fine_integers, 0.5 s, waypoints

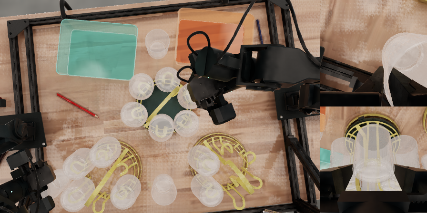R 51 -101 182, -12 44 -89, -97 -24 1, 70. L -144 383 83, 3 -8 -100, -94 -35 0, 4. Camera 0 9 799, 4 -1 -100, -11 -99 1
5121,-10100,18219,-22055,17285,5432,6977,-14405,38350,8295,25376,-17686,992,428

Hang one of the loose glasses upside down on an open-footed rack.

5145,-10006,17072,-22130,17396,5481,5694,-14226,38440,8178,25426,-17750,1065,0
